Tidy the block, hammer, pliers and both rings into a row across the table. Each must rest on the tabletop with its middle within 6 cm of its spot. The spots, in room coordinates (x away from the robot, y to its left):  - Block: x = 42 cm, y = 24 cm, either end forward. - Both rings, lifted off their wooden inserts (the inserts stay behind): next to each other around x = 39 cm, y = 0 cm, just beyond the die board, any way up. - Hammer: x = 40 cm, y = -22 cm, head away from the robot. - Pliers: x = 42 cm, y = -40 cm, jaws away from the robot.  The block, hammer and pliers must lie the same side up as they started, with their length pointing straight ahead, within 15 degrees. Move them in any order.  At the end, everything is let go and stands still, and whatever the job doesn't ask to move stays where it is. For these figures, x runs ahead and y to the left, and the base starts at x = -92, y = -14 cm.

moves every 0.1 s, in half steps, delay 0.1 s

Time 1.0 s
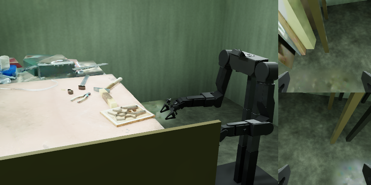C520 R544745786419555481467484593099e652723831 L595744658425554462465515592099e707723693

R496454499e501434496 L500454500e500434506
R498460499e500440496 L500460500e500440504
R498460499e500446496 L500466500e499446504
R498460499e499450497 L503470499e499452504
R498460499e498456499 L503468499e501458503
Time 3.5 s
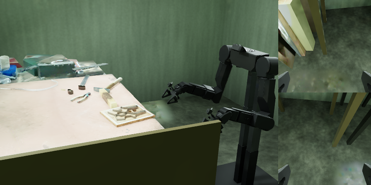C520 R547710785419555477466489593099e648714832 L598711658424555465464509593099e705714690

R500348511494500510500 L504334489495500517500
R501348509493500512500 L508334490495500517500
R502346505492498514500 L509338493496500516500
R503350510494500510500 L507336492496500516500
R502350512494500510500 L509338493496500516500
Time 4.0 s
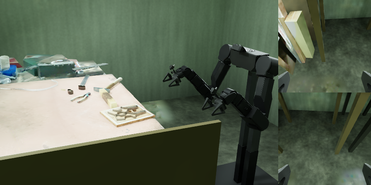C520 R548677785418551473465493593099e633708831 L599678657421551466464506593099e693708680

R503348508491500512500 L512340492496498516500
R504354510493500512500e383380604 L513342494496500516500e484372334
R506356507493500512500e371298694 L512344496496500516500e535290260
R507364520514500514500 L524352484478498502500
R509360506508496512500 L517352500483504506500
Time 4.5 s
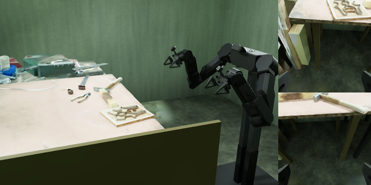C520 R549642788416544470467501594099e607681848 L602643654418545465460498592099e685681649

R513368490499494508500e447302558 L506360517492506510500
R510370502503498510500e471318546 L512368509493502506500e510322448
R506386513503502510500 L517378496491500507500e518354466
R502408505500502506500 L512398492493498506500
R497460503e499446508 L504452495
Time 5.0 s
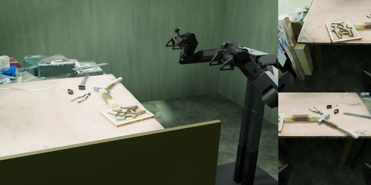C520 R552610787414537465463500593099e595639863 L604610655414538466463500593099e688638630

R493486508 L499488493
R494500510 L500500494
R494504504 L500500494
R494504504 L500500494
R494502504 L500500494
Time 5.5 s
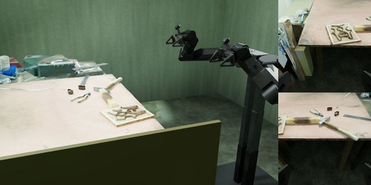C520 R552606787414536466463500593099e595633863 L604607655414538466463500593099e688633630

R496502505 L502498494
L501496496
L501496498
hold
hold
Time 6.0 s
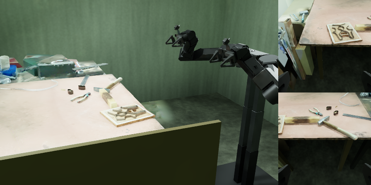C520 R551607788414537466464500593099e595633864 L604607655414538465463500593099e688633629

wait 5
B505500500
B510499500
B515499500
B518499500
B520499500
B520498500
B520498500
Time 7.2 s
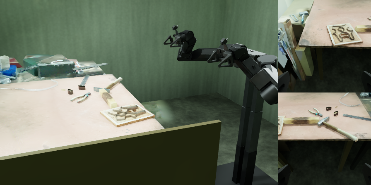C520 R547607786414537466464500593099e591633862 L600607653414538465463500593099e684633628

B520498500
B520498500
B519498500
B519497500
B519497500
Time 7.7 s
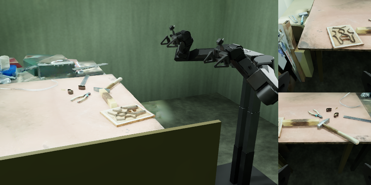C520 R542607784414537466464500593099e585633860 L595607651414538465463500593099e679633626

B520497500
B520497500
B520498500
B520498500
B520498500
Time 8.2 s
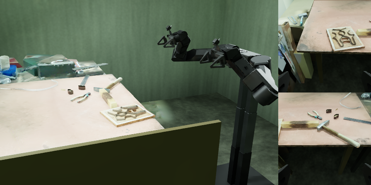C520 R536607782414537466464500593099e580633858 L589607649414538465463500593099e673633624

B520498500
B520497500
B520497500
B520497500
B519497500
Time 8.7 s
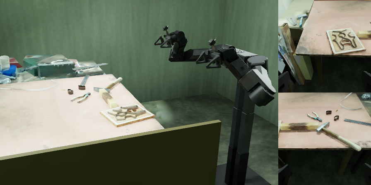C520 R530607780414537466464500593099e574633856 L583607647414538465463500593099e667633622

B519498500
B519498500
B520498500
B520497500
B520497500
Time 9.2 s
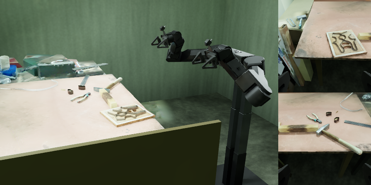C520 R525607779414537466464500593099e568633855 L578607645414538465463500593099e662633620

B520497500
B520498500
B520498500
B520498500
B520497500
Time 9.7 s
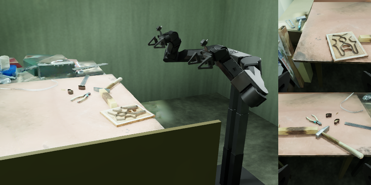C520 R519607777414537466464500593099e562633853 L572607644414538465463500593099e656633618

B519497500
B519497500
B519497500
B520498500
B520498500
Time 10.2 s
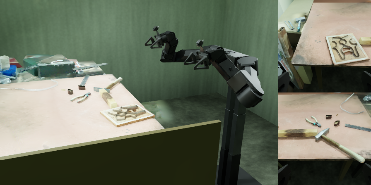C520 R513607775414537466464500593099e557633851 L566607642414538465463500593099e650633617

B520498500
B520498500
B520497500
B520497500
B520497500
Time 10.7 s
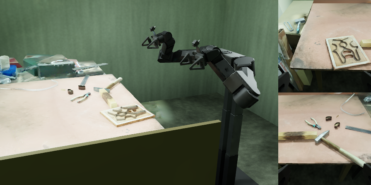C520 R507607773414537466464500593099e551633849 L560607640414538465463500593099e644633615

B520497500
B520498500
B520498500
B520498500
B519498500
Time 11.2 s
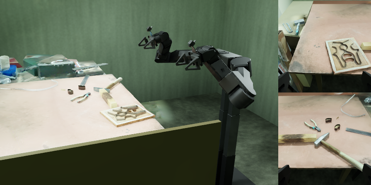C520 R501607771414537466464500593099e545633847 L554607638414538465463500593099e638633613

B519497500
B519497500
B520497500
B520497500
B520498500
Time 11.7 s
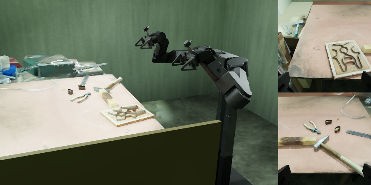C520 R496607769414537466464500593099e539633845 L549607636414538465463500593099e633633611

B520498500
B520498500
B520497500
B520497500
B520497500
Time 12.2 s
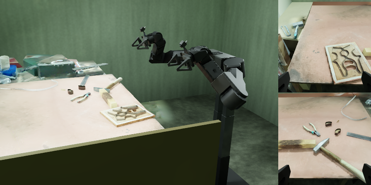C520 R489607767414537466464500593099e533633843 L542607634414538465463500593099e626633609

B520497500
B519498500
B519498500
B519498500
B520498500
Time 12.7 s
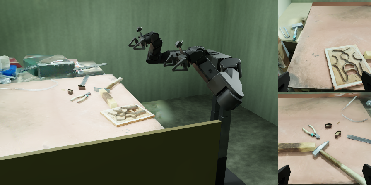C520 R484607765414537466464500593099e528633842 L537607632414538465463500593099e621633607

B520497500
B520497500
B520497500
B520497500
B520498500
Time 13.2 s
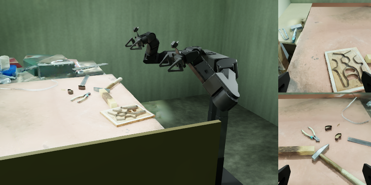C520 R478607764414537466464500593099e522633840 L531607630414538465463500593099e615633605

B520498500
B520498500
B520497500
B519497500
B519497500
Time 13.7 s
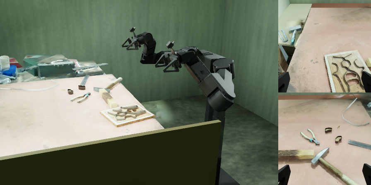C520 R473607762414537466464500593099e516633838 L526607629414538465463500593099e610633603

B519498500
B520498500
B520498500
B520497500
B520497500
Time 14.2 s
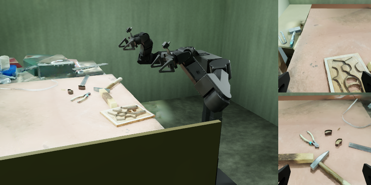C520 R467607760414537466464500593099e511633836 L520607627414538465463500593099e604633602

B520497500
B520497500
B520498500
B520498500
B520498500
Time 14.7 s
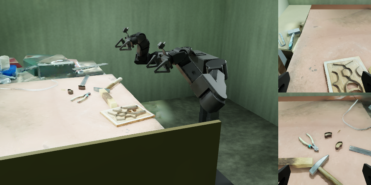C520 R461607758414537466464500593099e505633834 L514607625414538465463500593099e598633600

B520498500
B520497500
B520497500
B519497500
B519497500
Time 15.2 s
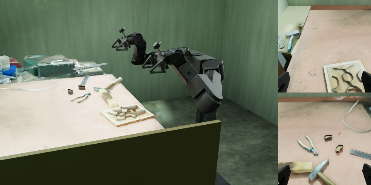C520 R455607756414537466464500593099e499633832 L508607623414538465463500593099e592633598

B519498500
B520498500
B520498500
B520498500
B520497500
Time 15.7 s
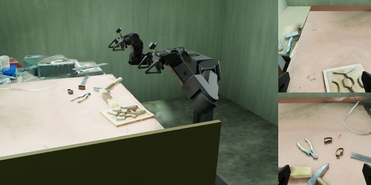C520 R449607754414537466464500593099e493633830 L502607621414538465463500593099e586633596

B520497500
B520497500
B520497500
B520498500
B520498500
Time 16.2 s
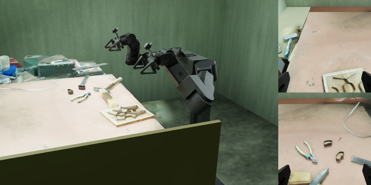C520 R444607752414537466464500593099e488633828 L497607619414538465463500593099e581633594

B520498500
B519497500
B519497500
B519497500
B520498500
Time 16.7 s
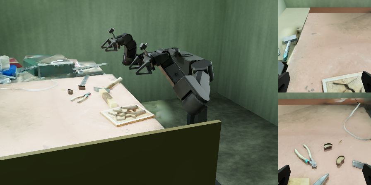C520 R438607751414537466464500593099e482633827 L491607617414538465463500593099e575633592

B520498500
B520498500
B520498500
B520497500
B520497500
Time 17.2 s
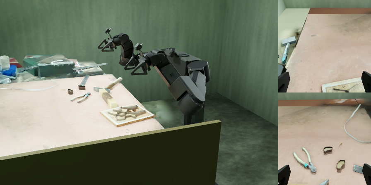C520 R432607749414537466464500593099e476633825 L485607615414538465463500593099e569633590

B520497500
B520497500
B519498500
B519498500
B519498500
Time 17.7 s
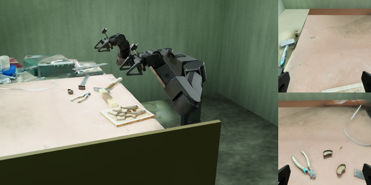C520 R427607747414537466464500593099e470633823 L480607614414538465463500593099e564633588

B520497500
B520497500
B520497500
B520497500
B520498500
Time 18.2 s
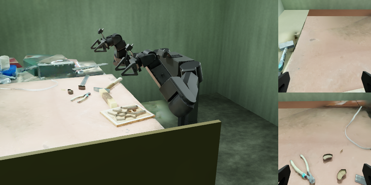C520 R420607745414537466464500593099e464633821 L473607612414538465463500593099e557633586

B520498500
B520498500
B520498500
B520497500
B519497500
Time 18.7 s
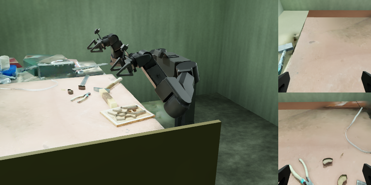C520 R415607743414537466464500593099e459633819 L468607610414538465463500593099e552633585

B519497500
B519497500
B520498500
B520498500
B520498500
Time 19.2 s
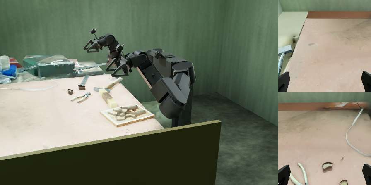C520 R409607741414537466464500593099e453633817 L462607608414538465463500593099e547633583

B520498500
B520497500
B520497500
B520497500
B520497500
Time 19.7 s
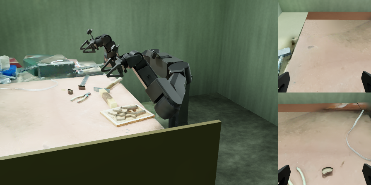C520 R404607739414537466464500593099e447633815 L457607606414538465463500593099e541633581

B520498500
B519498500
B519498500
B519497500
B520497500
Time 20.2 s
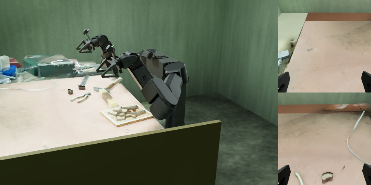C520 R398607737414537466464500593099e442633813 L451607604414538465463500593099e535633579

B520497500
B520498500
B520498500
B515498500
B510498500
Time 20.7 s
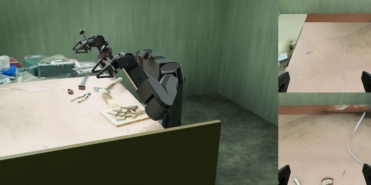C520 R392607735414537466464500593099e436633812 L445607602414538465463500593099e530633577

B505498500
hold
hold
hold
L500512526502512494500
L503524553504526489500
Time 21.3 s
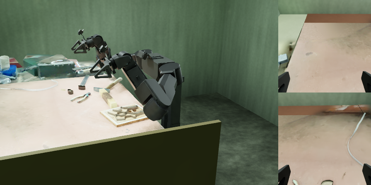C520 R391607735414537466464500593099e434633811 L444608603414540467464500593099e528633577

L503538583505538483500
L508548604504548478500e497496501
L503558617501554475494e488496502
L509552607494550476494
L508548611497550475493
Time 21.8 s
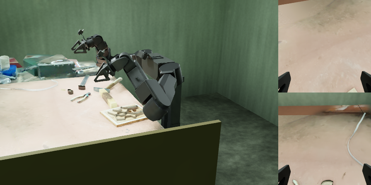C520 R391607735414537466464500593099e434633811 L444619623418557500500499600095e526633577

L505550616497552475500
L505552616493554475500e449486514
L505556612491552475500e449476514
L505550601485548477495
L503546611487552478495
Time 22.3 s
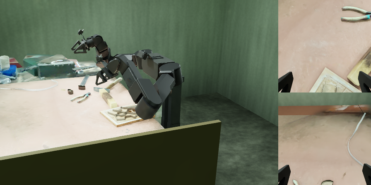C520 R391607735414537466464500593099e434633811 L447632651441575529545500589089e515632581

L500552608486550477494
L499550605485548479500e416464544
L499548605482548480495e415450550
L496546595476546484500
L497556604481544484500
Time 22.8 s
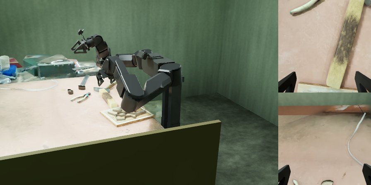C520 R391607735414537466464500593099e434633811 L449646680474590536583501556079e492627593

L501566606482540486500e409476582
L500562582488524491500e438472564
L497552557493508497500
L497530529
L502514512e492494510
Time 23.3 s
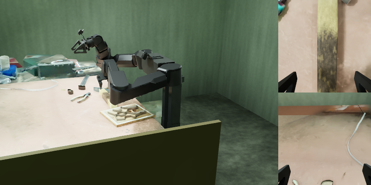C520 R391607735414537466464500593099e434633811 L449658698486594532592501539079e477624606

L500504504e499490504
L500504500
L497496501
L497498501
L496498500
L496498500
hold
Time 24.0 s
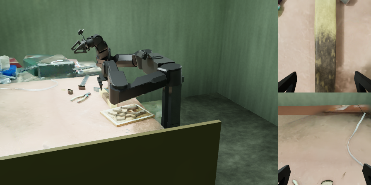C520 R391607735414537466464500593099e434633811 L449660699487594532592500539079e476623607

hold
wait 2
L502514501
L504530501
L504548500e500490500
L508556501e500486500
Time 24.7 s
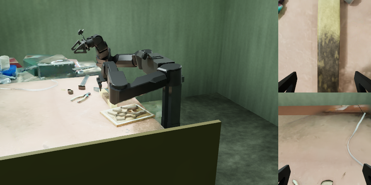C520 R391607735414537466464500593099e434633811 L448663699485593533592501539079e476623607

L510556491495502496500
L504544491
L505540493
L509542495e501504498
L508530497e501498498
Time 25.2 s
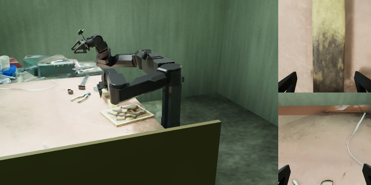C520 R391607735414537466464500593099e434633811 L448674700486594532592501538079e475623608

L506514491
L502500494
L500496496
L501496496
hold
hold
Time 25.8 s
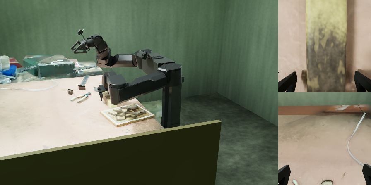C520 R391607735414537466464500593099e434633811 L449677699487594531592500538079e475624608

hold
hold
L502500501500500500460
L502500501500500500460
L500498500500500500460
L500498500500500500460
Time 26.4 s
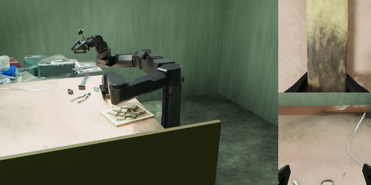C520 R391607735414537466464500593099e434633811 L449677699487594532592500538040e476624608

L500498500500500500461
L500498500500500500461
L500498500500500500461
L500490500
L500480500
L500460500
L496442500
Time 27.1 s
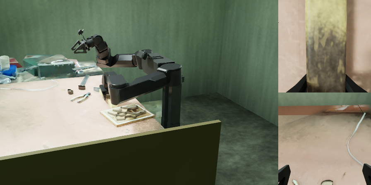C520 R391607735414537466464500593099e434633811 L450677699490594531592497538040e476622608

L490424503501500507490e508432501
L492420503501500507490e510426502
L490444498499500508490
L495474502
L497490501
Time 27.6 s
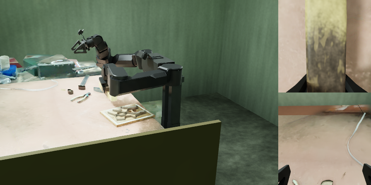C520 R391607735414537466464500593099e434633811 L449665698488594531592499539040e477613608

L497490501
L499490502
L497490501
L497490501
L497492501
L499492502
L499494502
L499494502
L500496500
